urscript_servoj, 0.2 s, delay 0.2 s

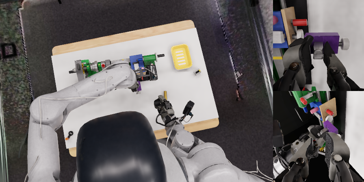R joints -128 -49 67 -129 37 -5 -32, 274 -187 161, 87 13 -47, -49 22 -84, 19. L joints 12 -89 13 -67 22 -20 -53, 371 -98 115, -2 -25 -97, -100 2 1, 14. Camera 155 -49 1361, 14 -3 -99, -20 -98 0
servoj([-2.2285, -0.8582, 1.1725, -2.2471, 0.6416, -0.0885, -0.5645]) # right
rq_move(215) # right
servoj([0.2064, -1.5555, 0.2218, -1.1743, 0.3898, -0.3438, -0.9237]) # left
rq_move(224) # left

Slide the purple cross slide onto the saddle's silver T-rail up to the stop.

servoj([-2.2528, -0.8384, 1.1836, -2.2308, 0.6469, -0.1356, -0.5302]) # right
rq_move(217) # right
servoj([0.1980, -1.6276, 0.2152, -1.0536, 0.3842, -0.4230, -0.9150]) # left
rq_move(255) # left
